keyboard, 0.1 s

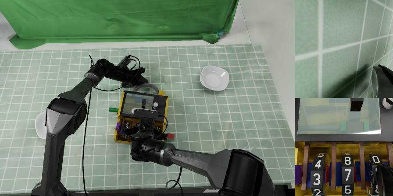R 4 777 247, 8 87 49, 99 -2 -14, 0. L -8 840 492, 76 64 13, 64 -77 10, 0. Camera 860, 0 90 44, 100 0 0

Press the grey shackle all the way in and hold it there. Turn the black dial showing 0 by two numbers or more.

R> a2 r1 s4
